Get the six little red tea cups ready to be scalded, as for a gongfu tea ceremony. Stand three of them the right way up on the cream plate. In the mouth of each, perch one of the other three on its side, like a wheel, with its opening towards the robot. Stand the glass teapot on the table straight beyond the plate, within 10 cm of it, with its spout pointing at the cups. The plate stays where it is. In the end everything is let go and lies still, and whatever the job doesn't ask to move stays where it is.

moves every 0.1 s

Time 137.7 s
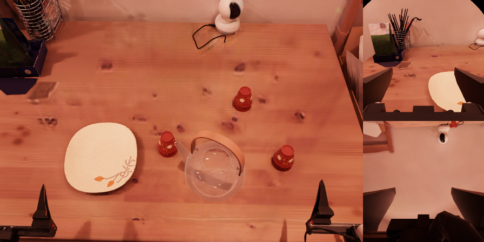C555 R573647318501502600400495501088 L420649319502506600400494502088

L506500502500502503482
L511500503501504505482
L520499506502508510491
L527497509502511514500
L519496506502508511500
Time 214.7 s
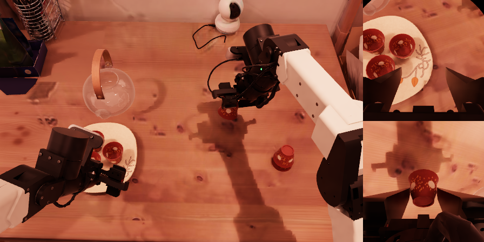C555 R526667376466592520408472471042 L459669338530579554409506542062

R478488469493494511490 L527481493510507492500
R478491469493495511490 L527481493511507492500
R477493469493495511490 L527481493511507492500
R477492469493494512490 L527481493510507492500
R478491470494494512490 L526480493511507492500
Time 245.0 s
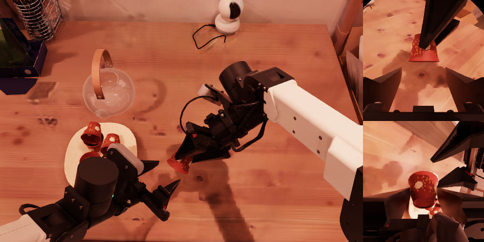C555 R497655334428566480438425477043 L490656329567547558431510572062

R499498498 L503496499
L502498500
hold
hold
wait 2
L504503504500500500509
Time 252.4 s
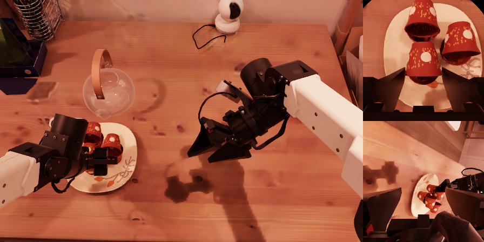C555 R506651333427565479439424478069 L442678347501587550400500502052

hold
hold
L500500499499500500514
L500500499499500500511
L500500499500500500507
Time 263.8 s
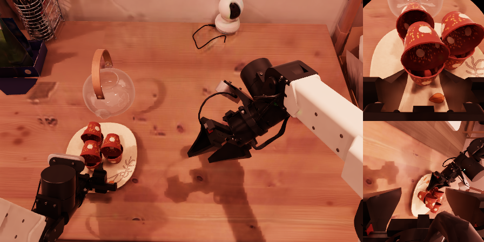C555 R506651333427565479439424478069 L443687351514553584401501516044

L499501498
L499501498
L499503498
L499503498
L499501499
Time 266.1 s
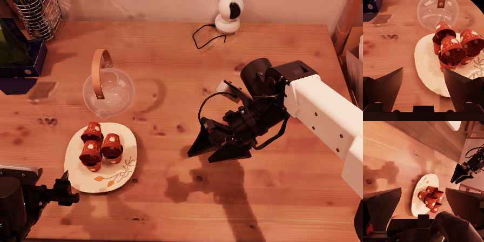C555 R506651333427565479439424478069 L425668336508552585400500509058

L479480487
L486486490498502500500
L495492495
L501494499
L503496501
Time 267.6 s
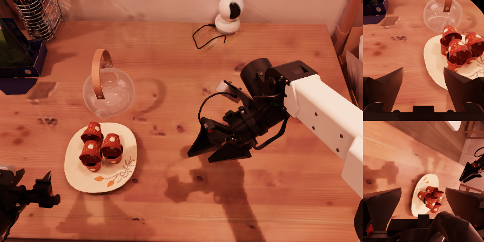C555 R506651333427565479439424478069 L420663333509554584401500511058

hold
hold
hold
hold
hold
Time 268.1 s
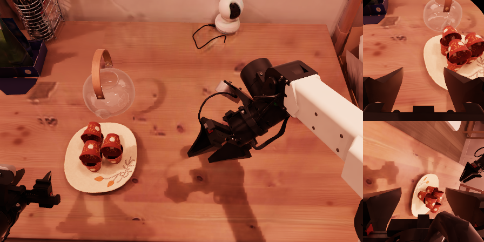C555 R506651333427565479439424478069 L420663333509554584401500511058

hold
hold
hold
hold
hold
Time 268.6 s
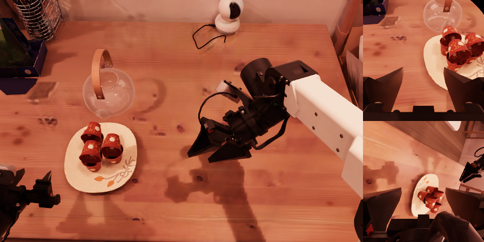C555 R506651333427565479439424478069 L420663333509554584401500511058

done
